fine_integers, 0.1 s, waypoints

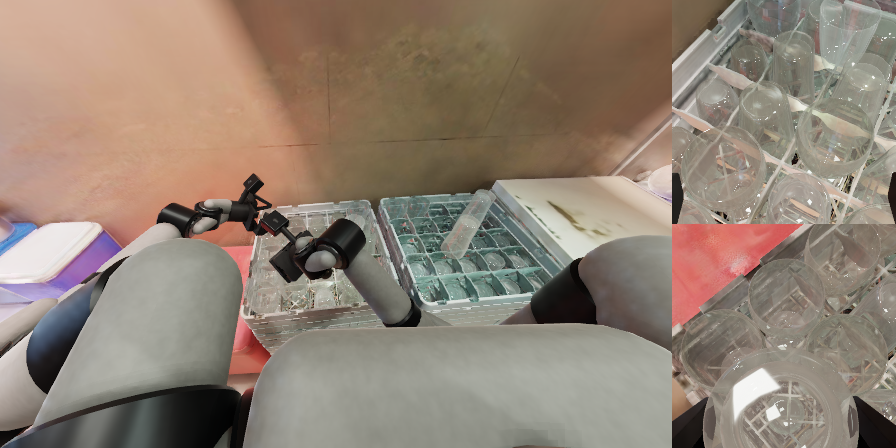R 377 182 970, 40 55 -73, 81 -59 -1, 58. L 547 243 968, 47 -70 -53, -83 -56 0, 89. Base. Camera 64 61 1410, 70 -1 -71, -2 -100 0
37652,18174,96993,-23625,-11891,-9198,5756,54741,24304,96766,21287,-11335,11762,8932,0,0,0

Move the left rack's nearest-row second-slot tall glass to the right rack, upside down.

38826,16328,100549,-23537,-11959,-9537,1593,54737,24202,96792,21137,-11400,11739,8996,0,0,3
